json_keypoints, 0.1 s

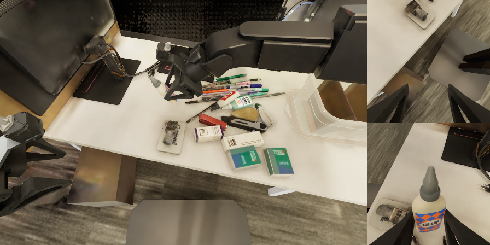R 521 68 114, -3 70 -71, 100 6 3, 40. L 292 243 171, 24 -43 -87, -87 -50 0, 56. Base. Camera 219 26 461, 50 0 -87, 0 -100 0
{"right": {"points": [523.6, -16.0, 199.4, 490.5, 66.3, 113.2, 550.6, 70.1, 114.8]}, "left": {"points": [262.9, 294.2, 275.1, 258.8, 224.1, 170.6, 325.0, 261.9, 170.5]}, "base": [0.0, 0.0, 0.000]}

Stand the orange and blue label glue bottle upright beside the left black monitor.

{"right": {"points": [524.2, -3.0, 188.3, 508.2, 85.9, 108.6, 528.2, 87.6, 109.1]}, "left": {"points": [263.0, 294.1, 275.0, 258.4, 223.9, 170.5, 325.4, 262.1, 170.3]}}
